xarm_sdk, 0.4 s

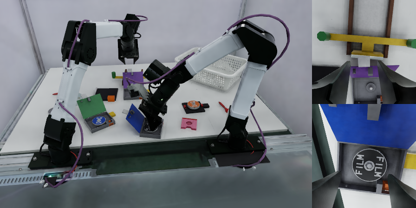R 127 -12 45, 9 54 -84, 98 -20 -2, 72. L 509 67 139, 71 0 -70, 0 -100 1, 45. Camera -575 52 607, 82 -9 -56, -11 -99 0
right.set_servo_cartesian([126.6, -11.7, 44.8, -178.8, -33.2, 77.9])
right.set_gripper_position(664)
left.set_servo_cartesian([508.8, 66.6, 138.8, 179.3, -45.2, 0.6])
left.set_gripper_position(416)

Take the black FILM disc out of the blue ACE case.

right.set_servo_cartesian([133.0, -5.0, 46.5, -180.0, -35.9, 76.4])
right.set_gripper_position(674)
left.set_servo_cartesian([509.4, 65.9, 136.7, 179.3, -45.1, 0.8])
left.set_gripper_position(423)
